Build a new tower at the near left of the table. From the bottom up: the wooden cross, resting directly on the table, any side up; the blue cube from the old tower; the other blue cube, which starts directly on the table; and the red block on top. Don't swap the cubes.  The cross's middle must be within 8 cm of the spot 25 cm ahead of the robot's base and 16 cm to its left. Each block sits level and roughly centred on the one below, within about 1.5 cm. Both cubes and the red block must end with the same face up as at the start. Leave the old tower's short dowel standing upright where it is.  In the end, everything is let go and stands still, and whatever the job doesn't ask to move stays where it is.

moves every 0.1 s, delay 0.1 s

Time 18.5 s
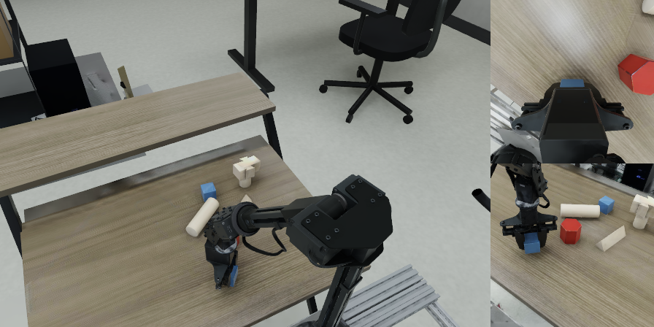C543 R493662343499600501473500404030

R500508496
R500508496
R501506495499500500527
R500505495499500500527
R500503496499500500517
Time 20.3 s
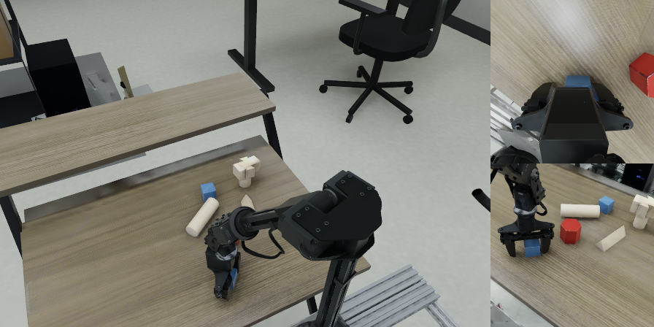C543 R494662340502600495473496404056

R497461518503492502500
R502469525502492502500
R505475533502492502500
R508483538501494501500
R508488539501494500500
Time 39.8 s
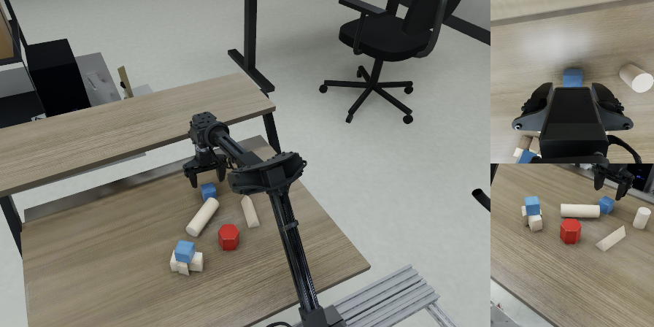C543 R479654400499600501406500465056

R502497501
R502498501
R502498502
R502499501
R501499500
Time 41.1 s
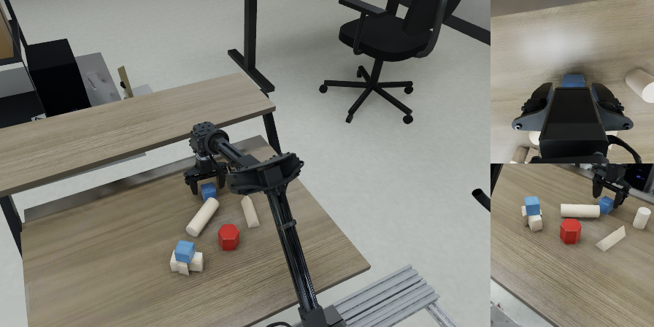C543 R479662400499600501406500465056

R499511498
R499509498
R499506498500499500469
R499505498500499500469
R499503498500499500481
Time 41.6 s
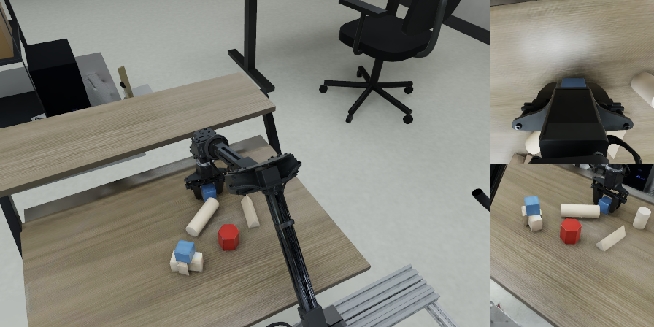C543 R479664400499600501406500465030

R499503499500499500495
R499503498499499500495
R499503498500499500495
R498480501500499500505
R498458504
R498466503
R497482505
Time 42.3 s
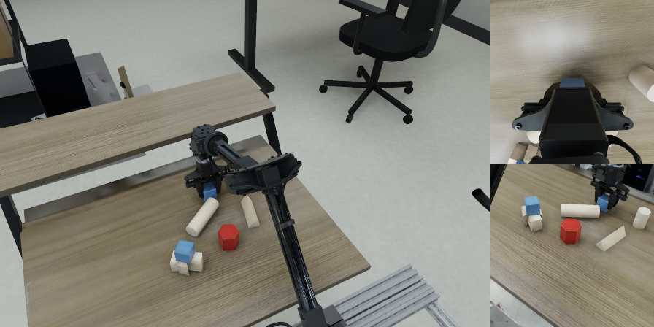C543 R479660399501600498407500464030

R499493502
R499496501
R499496501
R500496501
R500496501
R499497500
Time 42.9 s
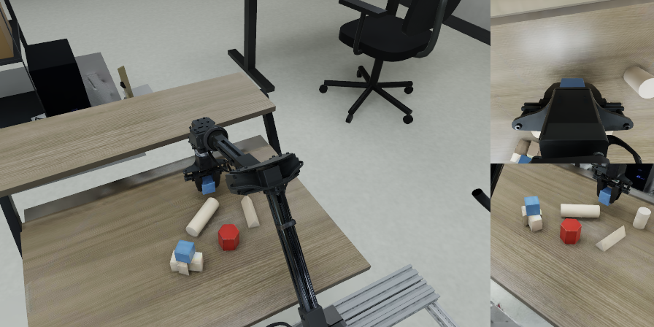C543 R479658399500600499407500464030

R499498500
hold
hold
hold
hold
hold
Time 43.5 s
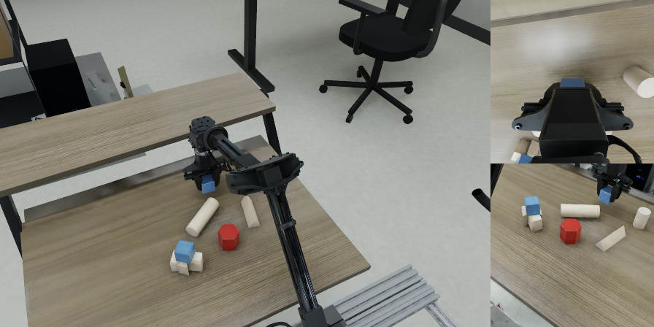C543 R479657400500600499407500464030

hold
R499497488500504500500
R497493475500509500500
R494490467500510500500
R493489467501509500500
R493489468501509500500
R493490468501510500500
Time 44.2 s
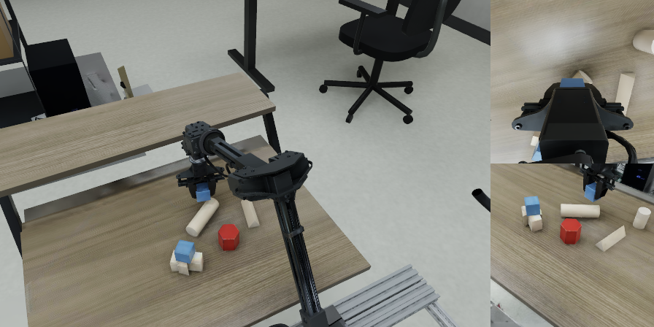C543 R477652386501600499402501481030

R495491468501510500500
R495490467501510500500
R494490467501510500500
R494491467501509500500
R495492467501509500500
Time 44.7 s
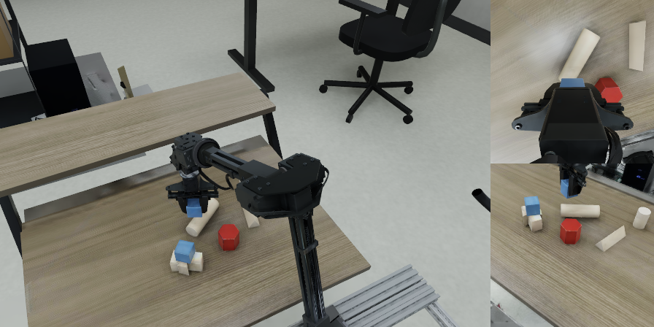C543 R475647371501600499400501501030

R495491468501509500500
R495493468501509500500
R495497470501508500500
R497499478501505500500
R498506485501504500500
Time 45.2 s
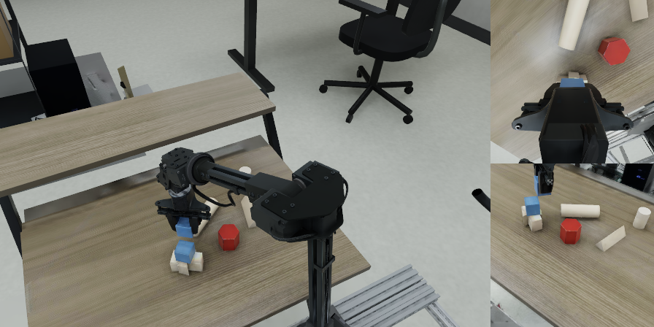C543 R472644357502600499401502517030

R498510488501505500500
R500512488500505499500
R501510490500504499500
R501507494
R501508497
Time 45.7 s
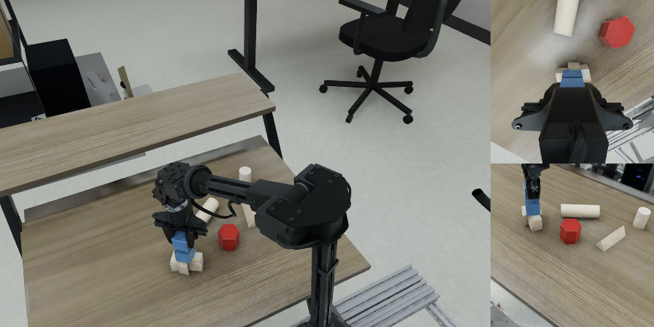C543 R472647353502600500403502524030

R501509499
R502511498
R502509498
R502508499
R502508499
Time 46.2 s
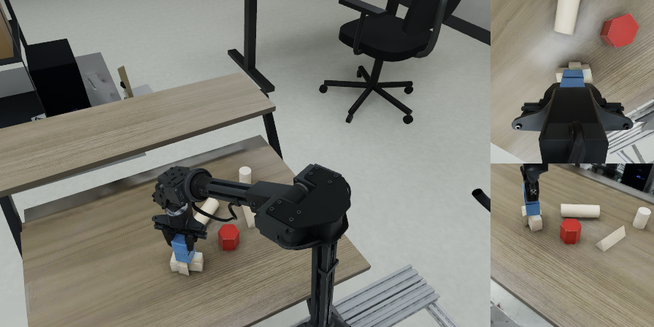C543 R471648353500600501403500524030

R503508499500501499527
R503506499500501499527
R502505499500500499517
R502505499
R502505499
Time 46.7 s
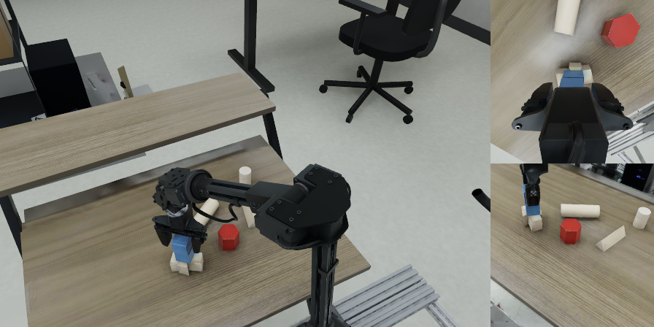C543 R471649353500600501403499525056

R502505499
R502504499
R501503500
hold
hold
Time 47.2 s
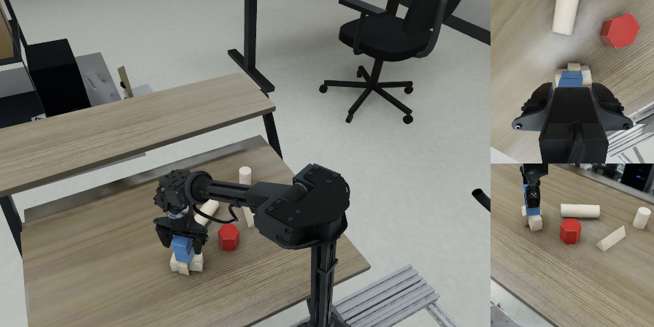C543 R472650353501600501403500524056

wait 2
R499485501
R497470503
R502465505500503501500
R505465508501505502500
R516473512501506502500
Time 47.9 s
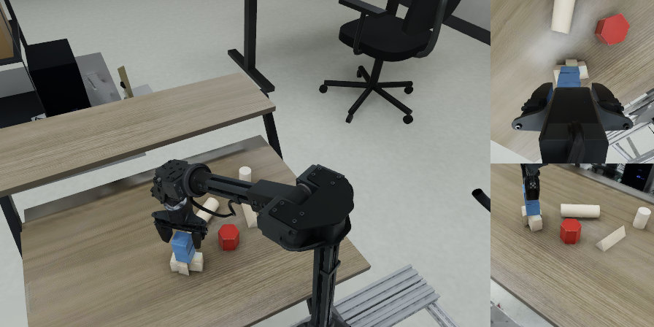C543 R473642352504600498403504525056

R522482516501507502500
R528491519501508501500
R530496519501507501500
R529502518500507501500
R529508516500507501500
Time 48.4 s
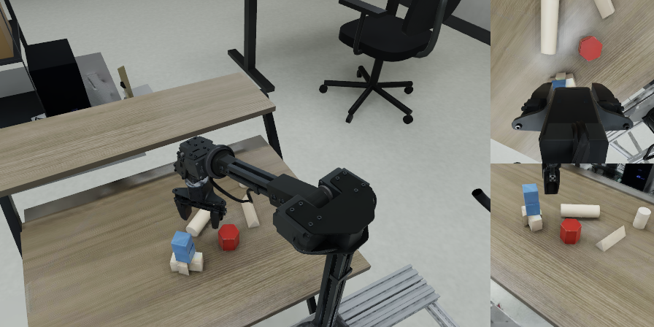C543 R482638360502600500406502535056

R524516514500507501500
R520519511499507501500
R512514506499504501500
R508514503499504501500
R505515502499503500500
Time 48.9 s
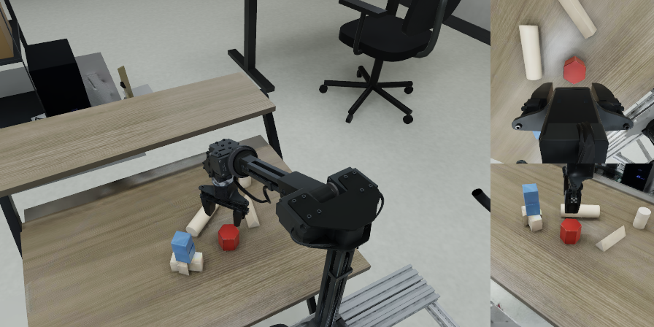C543 R491644365501600502410500543056

R504514501499503500500
R502511501
R503509501499503501500
R502507501
R501506500499503501500
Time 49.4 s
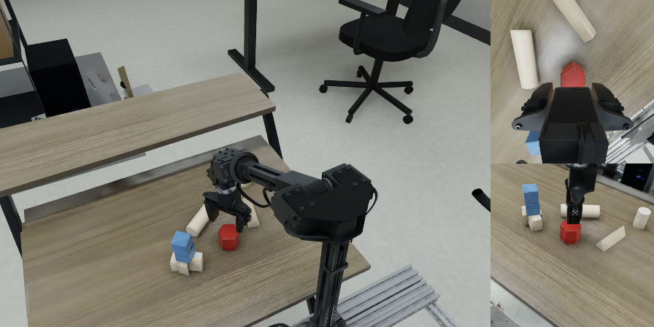C543 R493649366501600502411500545056

R500507500499504501500
R500508500499504501500
R500506500499504501500
R500503499
hold
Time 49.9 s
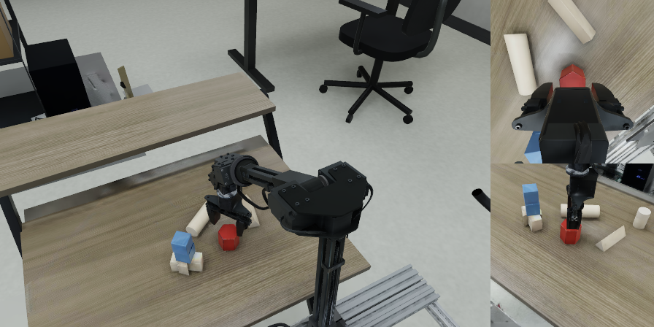C543 R493652367501600502413500549056

hold
hold
hold
hold
hold
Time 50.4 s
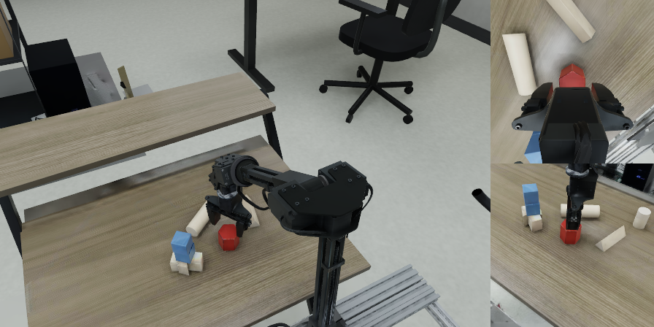C543 R493652366500600501413500550056

hold
R498508499500497499500
R495517497501494499500
R497522496500495499500
R499523497499497499500
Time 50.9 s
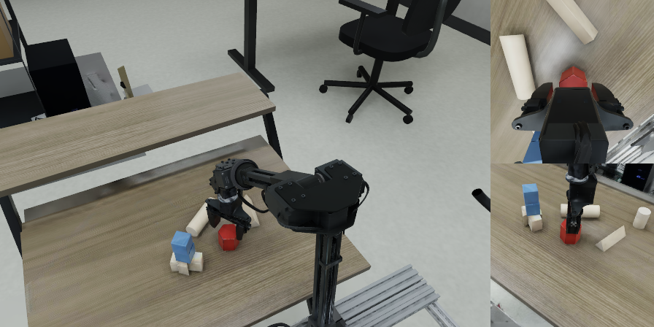C543 R493657366500600502413499549056

R500517499
R500512499
R499507499
R499505499
R500502499500498499479
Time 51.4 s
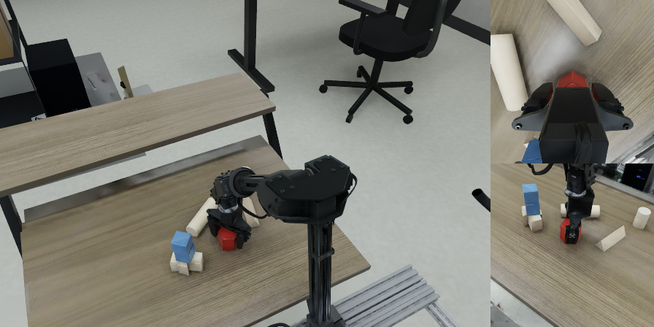C543 R493663366500600501413499549056

R499501499500499499479
R499500499500499499488
hold
R499500500500498500495
R499500499500498500495
R498478503500499500505
R498456506
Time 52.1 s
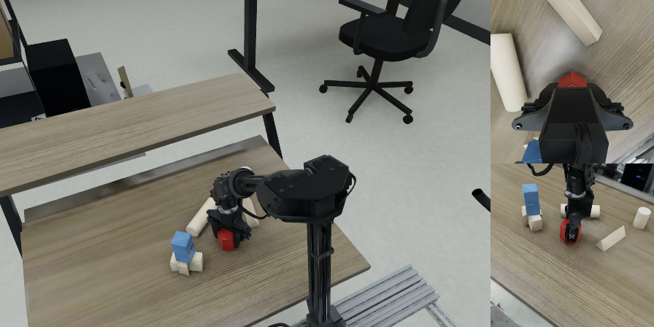C543 R493663365502600498413502549040

R498466505
R497481508505499502500
R500494503
R500496502
R500496503
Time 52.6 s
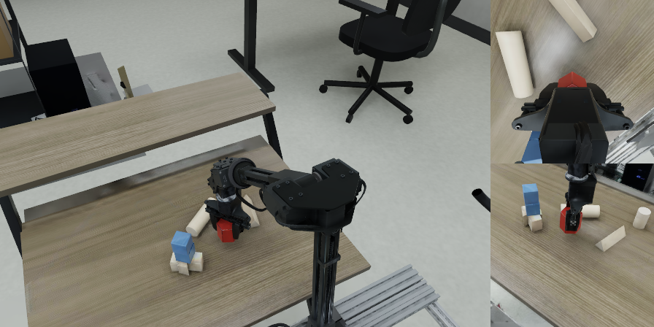C543 R493655366502600499412502548040

R500496503
R501497502
R500497502
R500499502
hold
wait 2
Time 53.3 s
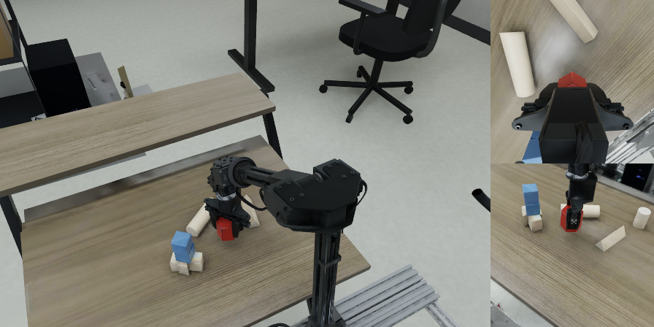C543 R492654367501600500412501547040

hold
R500487499
R498473499
R495465499
R492465497
R486470491
R481474488
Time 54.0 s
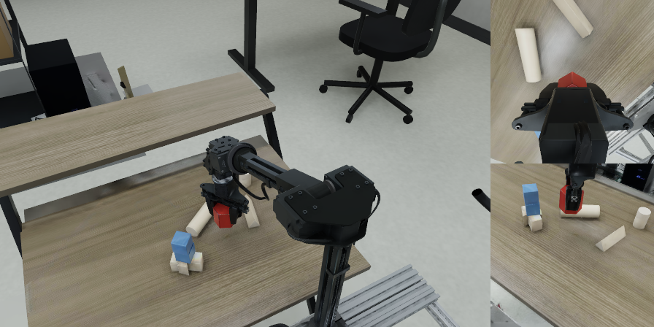C543 R490640365502600499412502548040

R476484484
R472492481
R471499479
R472502480
R480504485
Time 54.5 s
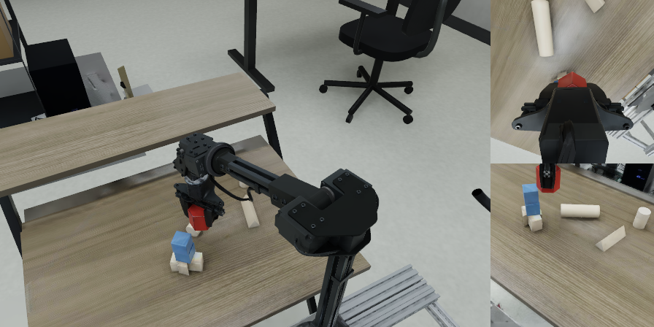C543 R478636357502600500412501548040

R484507489
R487509492
R488509492
R490510493500499499500
R493508495
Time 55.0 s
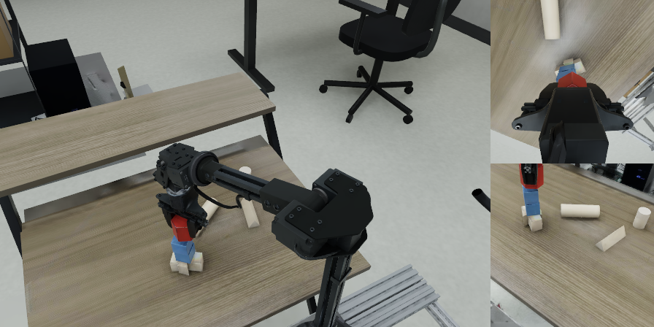C543 R473637353501600501411501546040

R496509497
R498511499
R499512499
R499509499
R500508498
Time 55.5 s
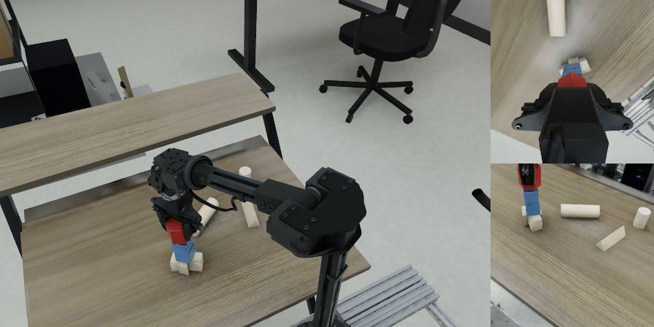C543 R471638353500600502411499546040

R501509498
R501509498499501499517
R501507499499501499517
R501505498499501499511
R501505498
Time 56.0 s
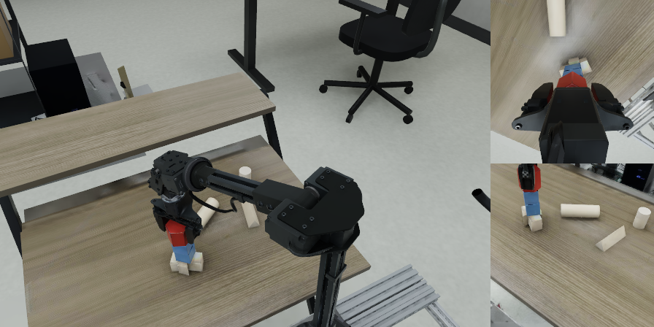C543 R471639353500600502411499546056

R501505498
R501505498
R501505499
R500503499
hold
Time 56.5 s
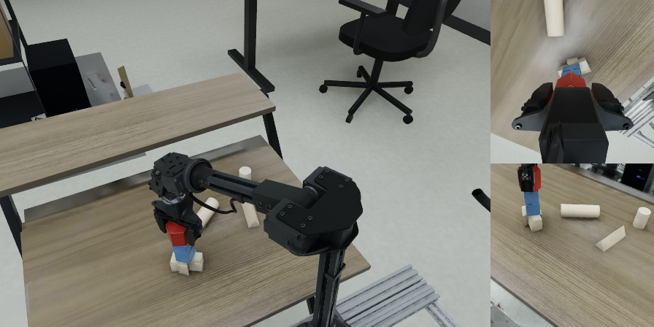C543 R471641353501600501412500547056

hold
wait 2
R500486500
R499473500
R500466500
R498462502
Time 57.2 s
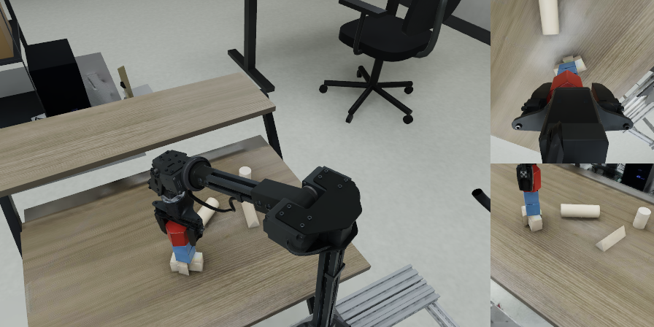C543 R472636352504600498412505547056

R499461501
R499461501
R499474501
R499488501
R500495500
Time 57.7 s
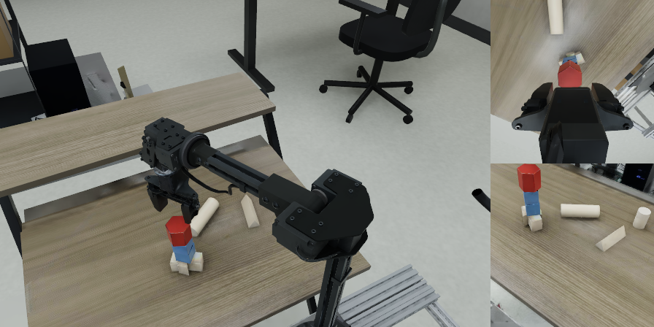C543 R471624352503600499412503547056

R500495500
R500496501
R500497500
hold
hold
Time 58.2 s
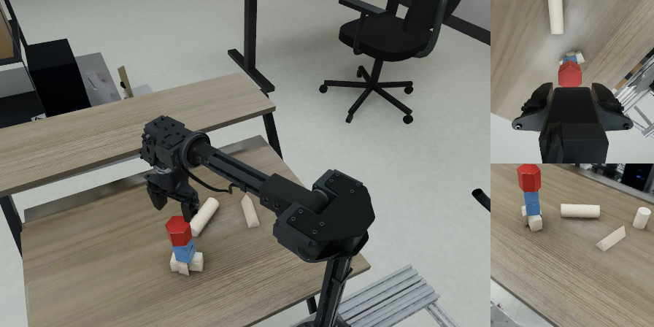C543 R471623352503600500412503547056

hold
hold
hold
hold
hold
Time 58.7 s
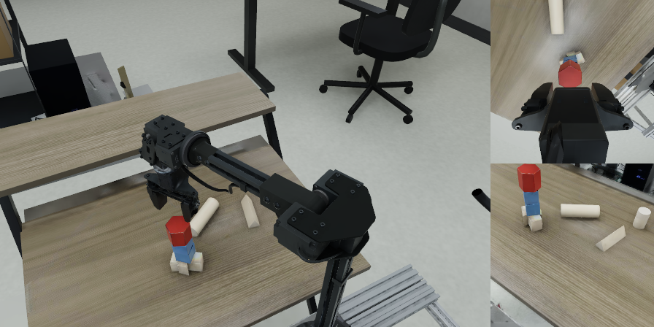C543 R471623352503600500412503547056

hold
hold
hold
hold
hold
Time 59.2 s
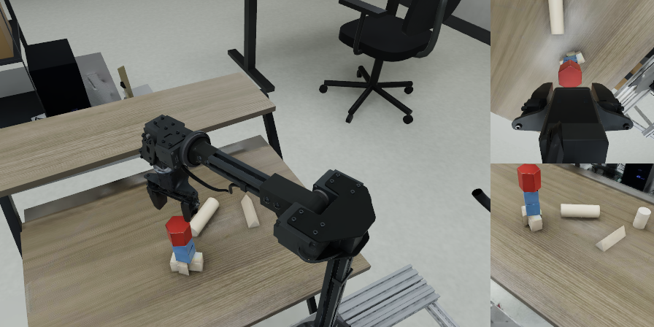C543 R471623352503600500412503547056

hold
hold
hold
hold
hold
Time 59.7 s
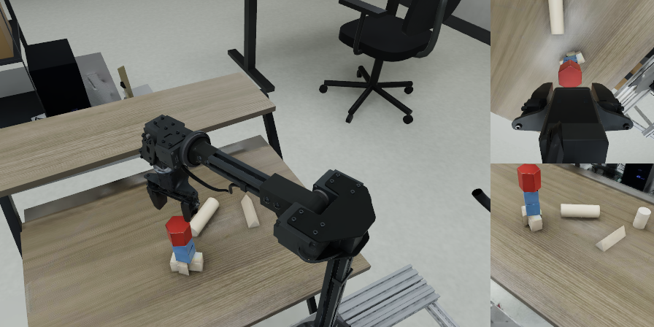C543 R471623352503600500412503547056

done
